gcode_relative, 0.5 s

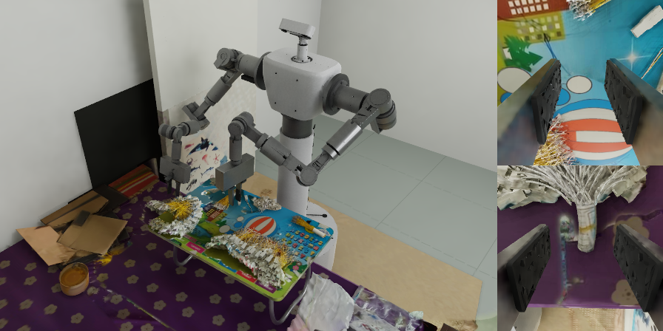R 434 -416 88, 23 2 -97, 9 -100 0, 45. L 509 85 358, 5 1 -100, -100 2 -5, 31. Camera 1498 1049 1466, -61 -55 -56, -67 74 0

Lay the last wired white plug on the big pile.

T1 G91 G1 X0.0 Y0.0 Z0.0 A0.0 B0.0 C0.0 S43.5
T2 G91 G1 X-82.8 Y-28.6 Z-20.3 A-0.1 B2.5 C-33.9 S29.2
